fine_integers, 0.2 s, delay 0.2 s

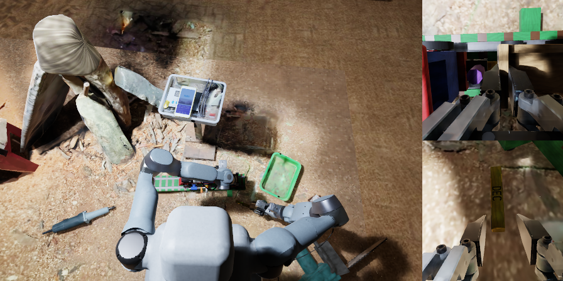R 259 -263 26, 25 65 -72, 94 -35 1, 33. L 405 -80 122, 24 0 -97, 3 -100 0, 8. Camera 25 -30 1568, 40 1 -92, 3 -100 0
25854,-26251,2616,-21179,-14765,-8589,3339,40453,-8030,12220,-31171,-486,-3803,808

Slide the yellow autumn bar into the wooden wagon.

26269,-24323,1554,-21627,-14953,-8494,3378,40452,-8014,12220,-31156,-494,-3794,0
